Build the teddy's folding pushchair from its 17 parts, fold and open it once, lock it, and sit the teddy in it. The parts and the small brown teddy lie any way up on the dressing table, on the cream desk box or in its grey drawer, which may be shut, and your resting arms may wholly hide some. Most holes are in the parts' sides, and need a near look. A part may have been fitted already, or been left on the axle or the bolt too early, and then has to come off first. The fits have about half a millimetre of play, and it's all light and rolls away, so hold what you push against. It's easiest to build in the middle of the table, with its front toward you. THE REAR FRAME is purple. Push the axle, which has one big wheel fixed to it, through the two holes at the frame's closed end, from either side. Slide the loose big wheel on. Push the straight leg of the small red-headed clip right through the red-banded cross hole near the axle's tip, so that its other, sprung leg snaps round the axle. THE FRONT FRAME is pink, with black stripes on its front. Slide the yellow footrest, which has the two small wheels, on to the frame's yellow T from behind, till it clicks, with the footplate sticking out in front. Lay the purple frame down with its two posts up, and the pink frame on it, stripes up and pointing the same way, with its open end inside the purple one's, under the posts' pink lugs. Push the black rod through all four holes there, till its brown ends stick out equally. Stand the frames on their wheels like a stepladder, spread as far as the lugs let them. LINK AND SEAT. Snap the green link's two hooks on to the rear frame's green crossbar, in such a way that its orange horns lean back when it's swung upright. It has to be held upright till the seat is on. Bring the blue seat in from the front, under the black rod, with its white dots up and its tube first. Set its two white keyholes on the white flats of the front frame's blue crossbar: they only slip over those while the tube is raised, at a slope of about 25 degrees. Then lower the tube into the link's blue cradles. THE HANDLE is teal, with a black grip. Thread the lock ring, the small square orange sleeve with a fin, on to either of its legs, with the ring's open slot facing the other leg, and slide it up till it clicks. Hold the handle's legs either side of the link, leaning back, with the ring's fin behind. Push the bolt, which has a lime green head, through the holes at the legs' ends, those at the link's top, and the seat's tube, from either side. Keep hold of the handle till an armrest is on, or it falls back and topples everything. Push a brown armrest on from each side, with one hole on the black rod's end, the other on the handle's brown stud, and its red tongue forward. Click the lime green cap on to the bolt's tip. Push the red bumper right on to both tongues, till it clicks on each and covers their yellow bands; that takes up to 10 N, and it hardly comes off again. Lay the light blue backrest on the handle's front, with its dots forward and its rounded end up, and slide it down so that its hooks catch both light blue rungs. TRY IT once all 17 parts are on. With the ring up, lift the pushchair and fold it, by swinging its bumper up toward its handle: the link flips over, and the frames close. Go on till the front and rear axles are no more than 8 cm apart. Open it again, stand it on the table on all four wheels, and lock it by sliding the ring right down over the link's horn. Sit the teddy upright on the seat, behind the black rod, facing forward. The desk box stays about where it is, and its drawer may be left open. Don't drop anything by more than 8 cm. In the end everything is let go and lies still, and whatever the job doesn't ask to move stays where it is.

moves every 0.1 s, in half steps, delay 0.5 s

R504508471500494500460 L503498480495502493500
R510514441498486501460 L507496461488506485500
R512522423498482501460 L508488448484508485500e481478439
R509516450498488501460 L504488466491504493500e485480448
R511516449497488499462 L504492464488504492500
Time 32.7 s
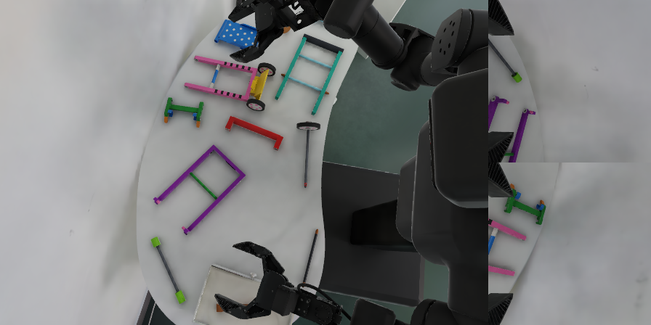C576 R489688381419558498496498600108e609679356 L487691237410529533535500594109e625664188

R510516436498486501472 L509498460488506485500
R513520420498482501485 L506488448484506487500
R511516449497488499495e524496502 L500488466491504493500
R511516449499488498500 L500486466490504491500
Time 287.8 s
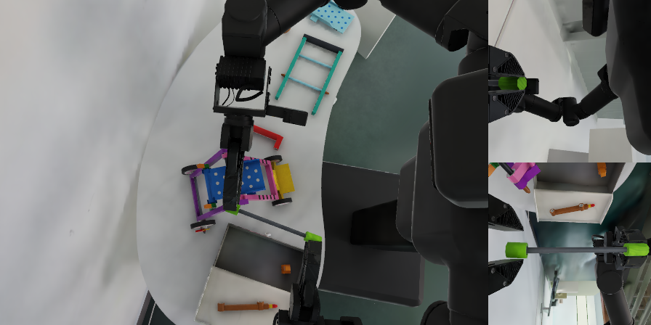C576 R497658266491543410489410458037e559635381 L538659252510456589511589543018e545617151

R503502501500500500481
R500502500
R500500500
hold
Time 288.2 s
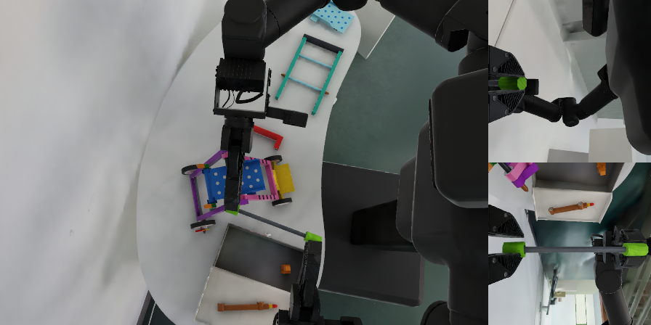C576 R497658265491543410489410458020e558635381 L538659252510455589511589543018e545617151

hold
R493500503
R485500506
R478498508
R472498511
R463498514
R458498518
R456498519502508499490 L504500500
R479494508
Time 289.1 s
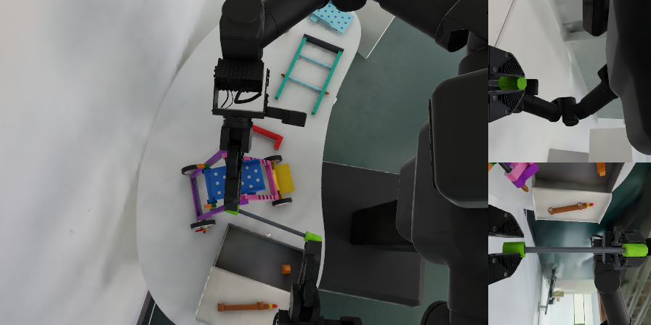C576 R497658265493542410490410459020e557635380 L538659252510456589511589543018e545617151

R485492501
R484494504
R484494504
R484494504
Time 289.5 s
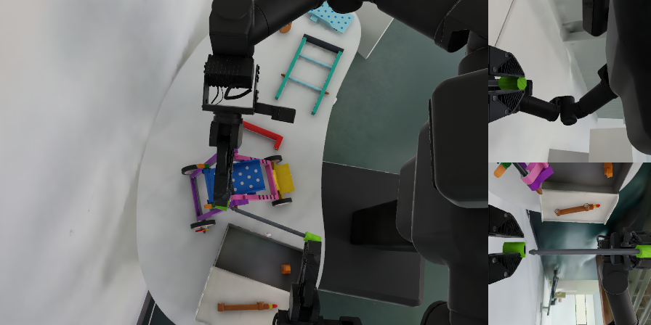C576 R491659268491543410489410458020e555634379 L538659252510456589511589543018e545617151

R488494502
R494494500
R497494499
R499496496
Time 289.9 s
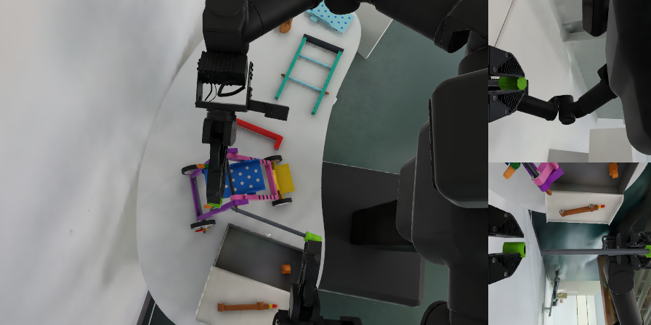C576 R488658269491543410489410458020e554634377 L538659252510455589511589544018e545617151

R501496497
hold
hold
hold
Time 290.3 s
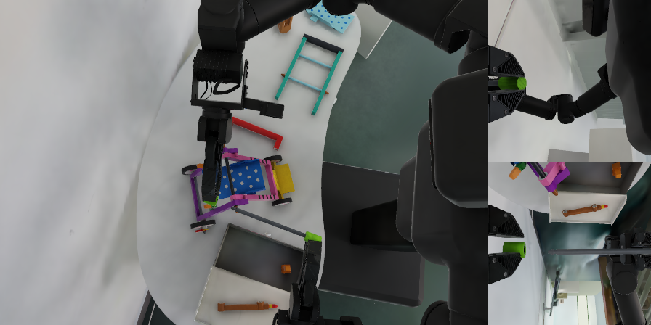C576 R486658270491543410489410458020e553633377 L538659252510455589511589543018e545617151

hold
R520500520512496498490 L487500494493504509490
R543502541526494495490 L472502489484508519490
R542498542525494497490 L465500487484504521490
R542498542523494498490 L466498489484504521490
R548502548526494495490 L465498487482508522490
R545500545524494495490 L463496488485506523490
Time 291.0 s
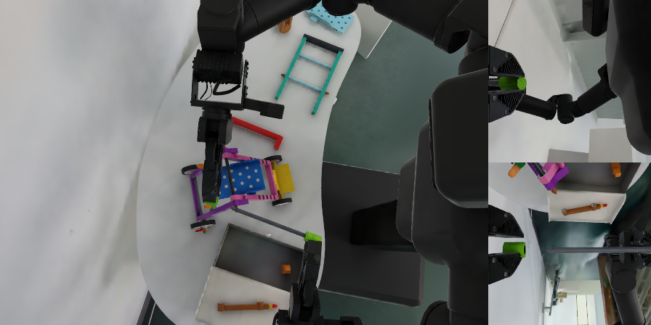C576 R488658270492544411488411457020e553633377 L538659252511456589511590542018e545617151

R547500544522494496490 L464498490485504523490
R550502547524494495490 L466498489484506521490
R552500553525494497490 L463496488484506521490
R534498532515496499490e521492516 L476498492489504515490
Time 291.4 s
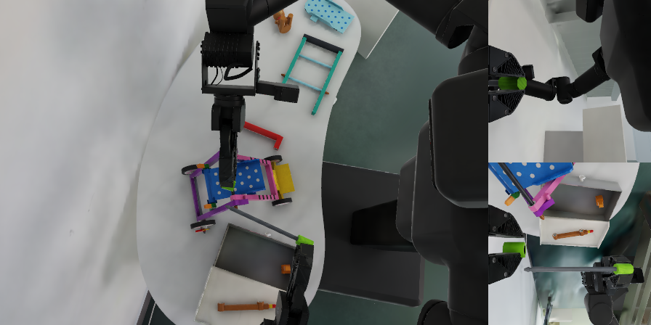C576 R497658279498560420487420441020e556627382 L534660250521470593502595531018e549614149

R534500532514498497490e523496515 L473498491490504514490
R548502542518496496490 L470500488487506518490
R553500550520496497490 L463498486484506521490
R534498534515498499490 L471498492489504515490
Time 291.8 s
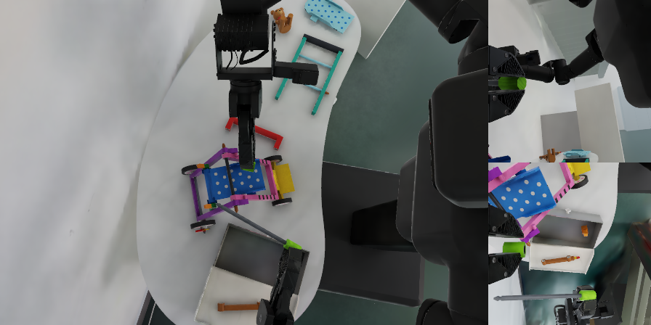C576 R507659288504572431487432428020e561621387 L528660248529484594490597520018e550612148

R535502536514496497490 L470498490489504515490
R547506544518496496490 L467502487485506516490
R553506550520496497490 L458498486484506519490
R536504533512496498490 L469498492489504515490
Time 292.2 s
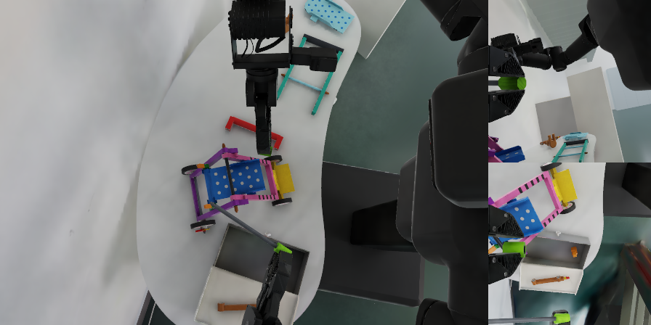C576 R517659298508581442488443418020e566618391 L522661245534498594479597510018e548609149

R534514532512496498490 L469498490489504515490
R542528542518496496490 L465500486486506518490
R549534546520496497490 L456496485484506521490
R532522528514498497490 L470496490490504512490
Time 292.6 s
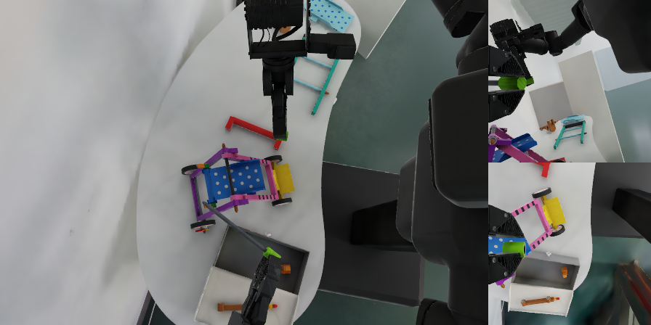C576 R524659305511587451489452413020e571615394 L517661243538508592470595503018e546606150

R526534524512498498490 L469498490490504512490
R528550528512496498490 L462500484487506518490
R535564532513496495490 L455496483484506521490
R525542521509498496490 L469496490490504514490
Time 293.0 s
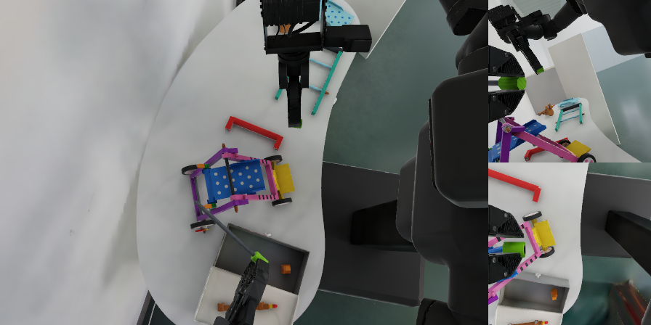C576 R532663313514591461491462408020e576614397 L511661241540522589460592496018e543602152

R520546514509498496490 L469496490490504512490
R517560517510498498490 L460500485485506516490
R523572517509498496490 L453498483484508521490
R517550511505498496490 L467496491490504514490
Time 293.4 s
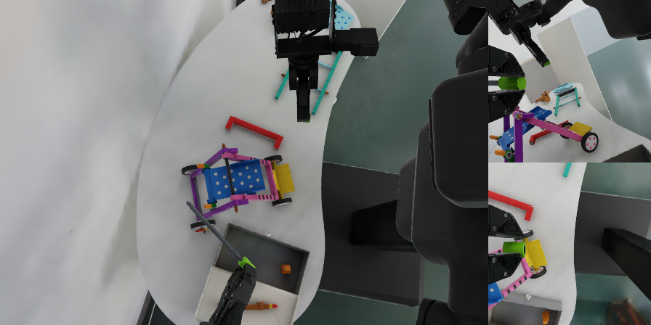C576 R538671319516594470492471405020e580614398 L505662238540534585451586489018e540598155

R517550511507498495490 L469500490490504512490
R516562515509498496490 L462506484487506516490
R522572513509498496490 L455504483484506521490
R514550510506498498490 L469502490490504514490
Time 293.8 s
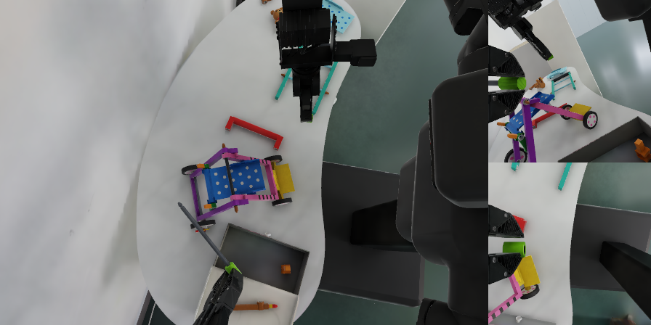C576 R541681323517596477493478403020e581617398 L498662236540546579441579484018e537594158

R514550510505498496490 L469504490490504514490
R514562514507498497490 L463514486485506516490
R523574515509498496490 L458518484484508519490
R516550509507500497490e502528495 L470512490490506512490
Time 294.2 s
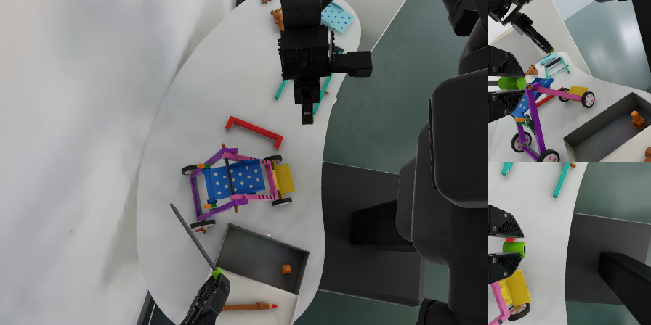C576 R545694326519597484494485401020e582620398 L491664232537559572432570478018e534590161

R516550509507500495490e502530493 L473522491490504512490
R513562512507498497490 L465534487487506516490
R521572516507498497490 L463540486486506518490
R519550510506498498490 L475528490490504512490
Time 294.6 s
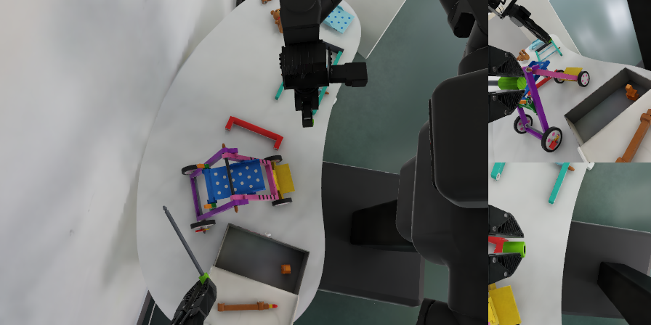C576 R547704328520597488496489401020e581623397 L485666230534567566425561476018e532587163

R515544507505498496490 L480538493489504511490
R508550505506498498490 L472556489487506516490
R512558508 L472568487485508516490
R510538505 L484544491490504508490
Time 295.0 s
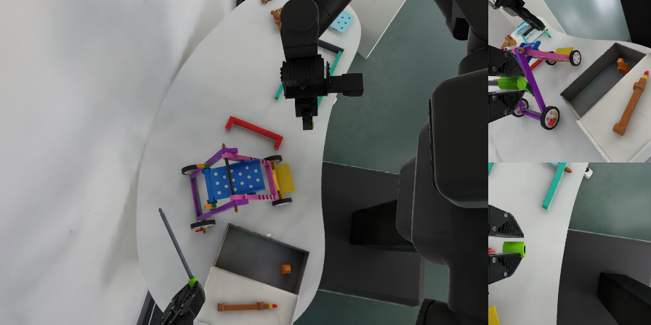C576 R550715331522597494496495400020e581629396 L479671228529576558418550474018e529586166

R508530503 L486546492490504508490
R502534499 L479560491488504513490
R504540500502500499490 L481572490488506513490
R504528500 L489552493492504507490
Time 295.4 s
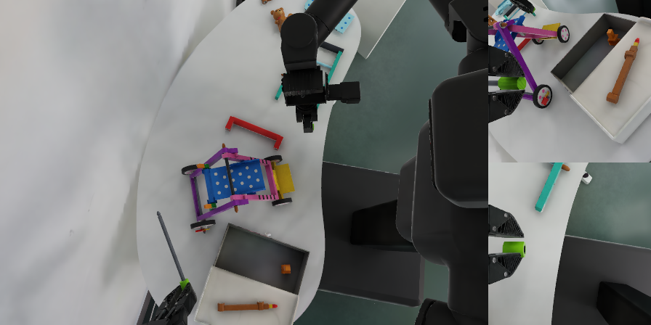C576 R552725333523597498498499400020e581632395 L473680226522584550412539473018e527587169

R504512499 L486552492490504508490
R500504500 L478560491488504513490
L479570491488506513490
L488550492493504509490
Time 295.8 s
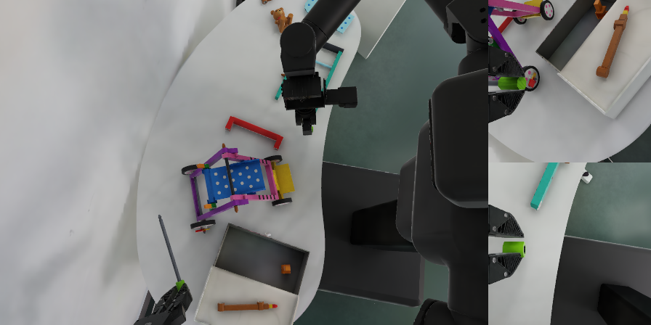C576 R552733333523597499497499400020e580635394 L469693224515590541408528474018e523590171

L488552492491504510490
L479562491488506513490
L481572490487506511490
L486552490490504508490
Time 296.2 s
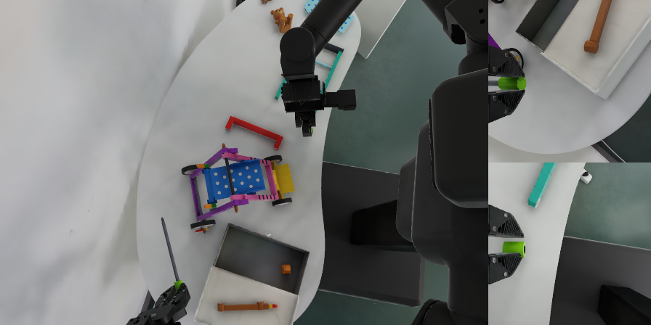C576 R553734333523597499497500400020e580636393 L465703223510593535405519474018e520593174

L491548493492504507490
L487548494495502508490
L492546495495502504490
L492538495495502504490
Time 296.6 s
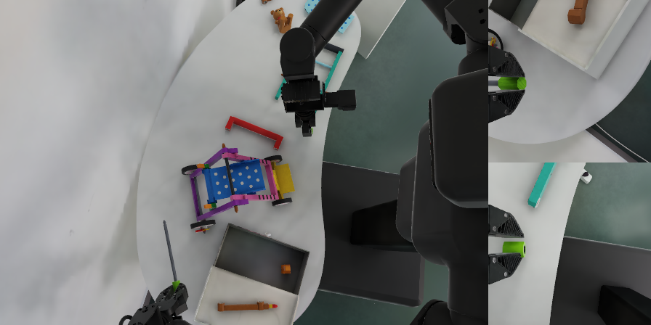C576 R553734333523597499497500400020e580636393 L462714221503596527403509477018e517597177

L491522499
L497518499
L496516501
L496518501
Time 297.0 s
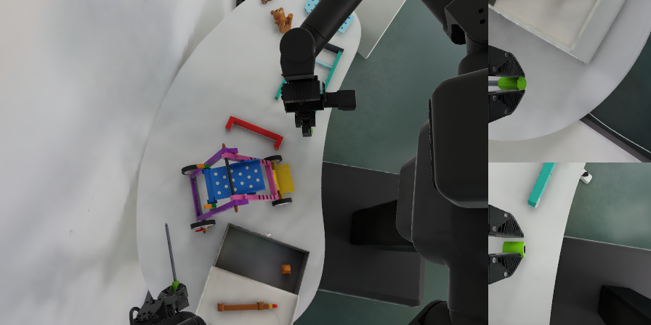C576 R553734333523597499497500400020e580636393 L460725220498597522402503478018e515602181

L496516500
L496514500
L497514499
L496514501
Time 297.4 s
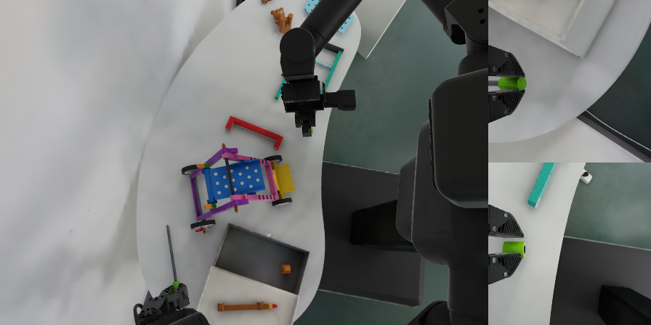C576 R553734333523597499497500400020e580636393 L459729219497598521402501479018e513605183

L496510500
L496504501
hold
hold
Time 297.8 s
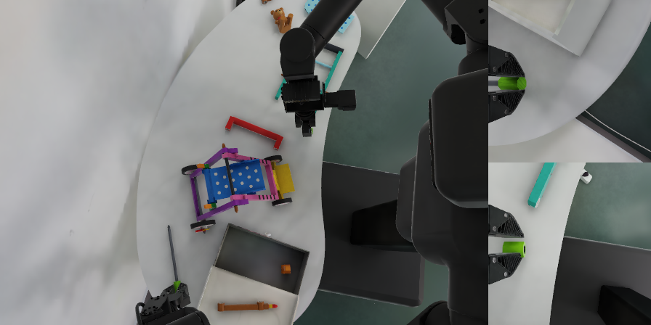C576 R553734333523597499497500400020e580636393 L459733219497598520402501479018e513607184

hold
hold
R500506500 L497504499
R500512500501500497490 L497510499
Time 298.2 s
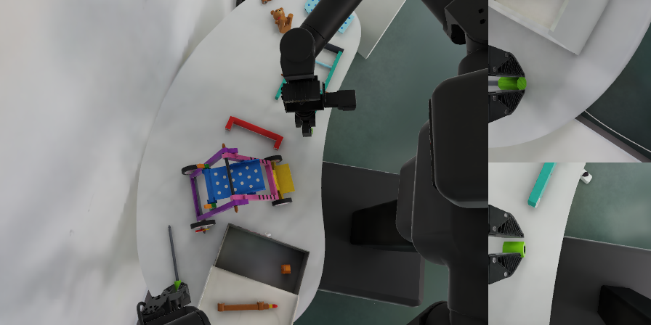C576 R553734333523597499497500400020e579636393 L459734220497598520402501479018e512609184

R502514499 L499514498
R502514499500498496490 L500514500
R502508499 L500508500
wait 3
R500500500500502500517 L500502500501500502517
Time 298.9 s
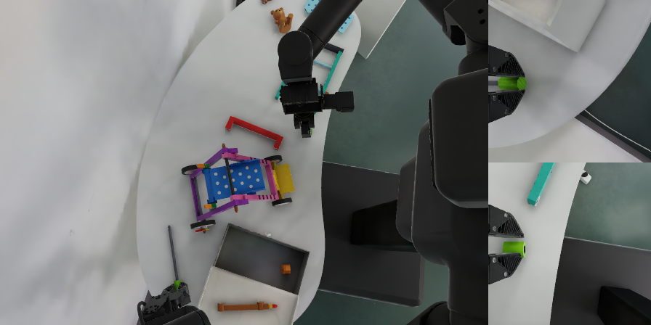C576 R553737333524597500498500400020e578637392 L458736219497598521402501479018e512610185

R500500500500502500517 L500502500501500502517
R500500500500502500514 L504502499500500500515
R500500500500500500506 L502500499499500498506
hold
hold
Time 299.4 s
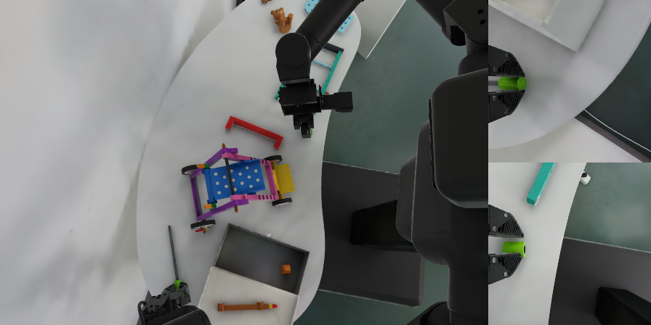C576 R553737333525597500499500400020e578638392 L458737220496598521402501479018e512610185

hold
hold
hold
hold
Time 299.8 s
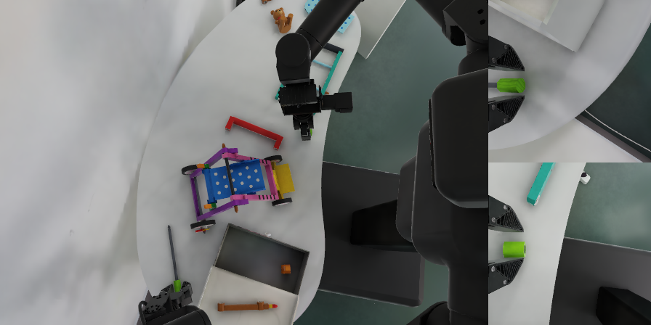C576 R553737333525597500498500400035e578638392 L458737220497598521402501479033e512610185

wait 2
R496486500 L501486497
R494472500 L502472495
R484448502 L501446491
R477432502 L500430487
R486454514500516504495 L495450493
R502484527500532504495 L496480500
R516500537502540499500
R519500533502540499500
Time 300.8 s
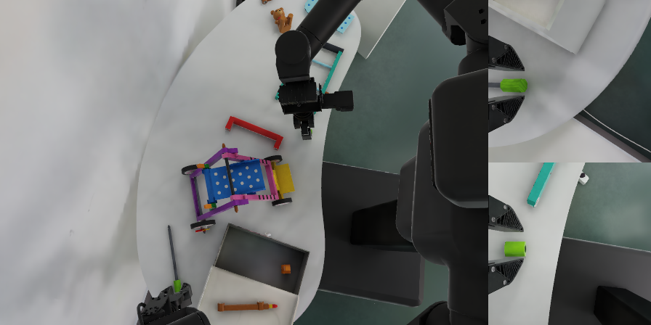C576 R553734333526596500498500400035e578636392 L459734219497598520402502479033e513608184

R518498532500538500500
R519498533500538500500
R517500534500540500500
R519500533500540500500
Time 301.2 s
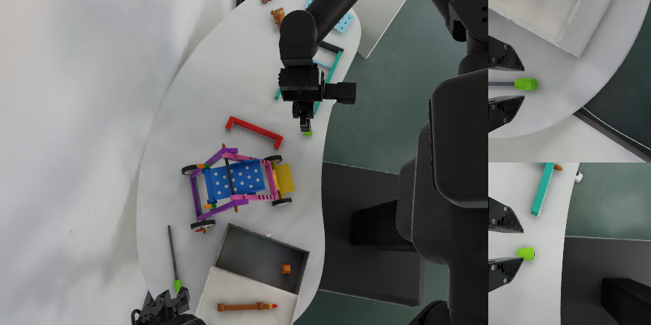C576 R552727336524597496483500401032e584631396 L459726217497598521402501479033e514603181

R519500533502538499500
R519500533502538499500
R521500533500538500500
R522500535499540498500
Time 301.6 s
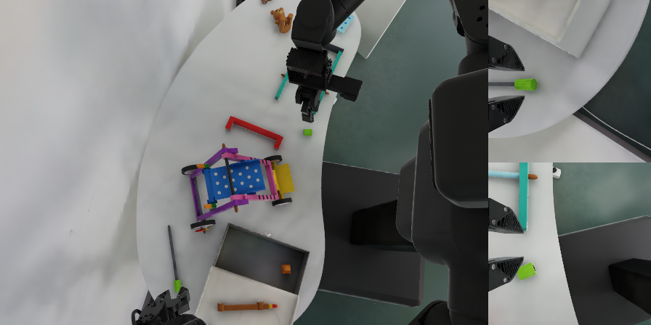C576 R555727343522597489456500410031e595625400 L459726217497598521402501479033e514603181

R522500535501540497500
R522500535502538499500
R523500532502538499500
R523500532501538497500
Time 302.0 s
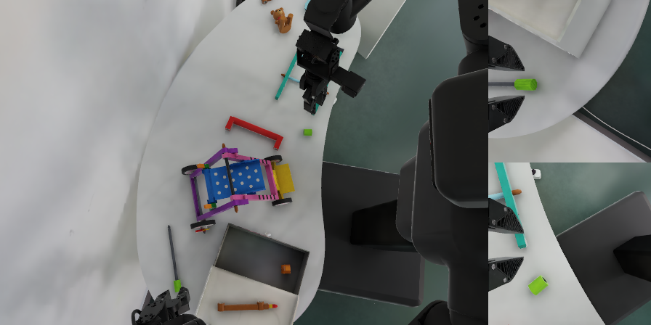C576 R558727349518597483433500426031e605619401 L459726217497598521402501479033e514603181

R522500530499538498500
R521502533500540500500
R522502535502540499500
R521500533501538497500e521464492
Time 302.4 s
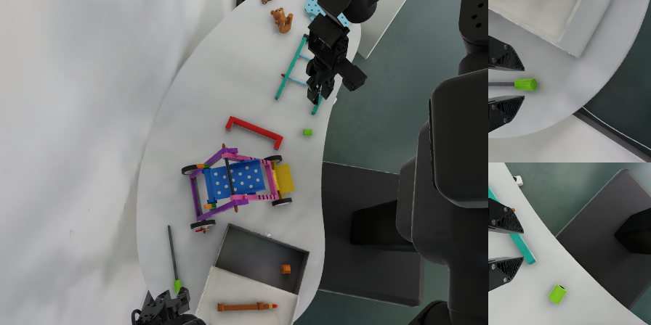C576 R561727356512597479415500448031e614612401 L459726217497598521402501479033e514603181

R521500533500538500500e517464494
R522500535502538499500
R523502534501538497500
R520500531499538498500
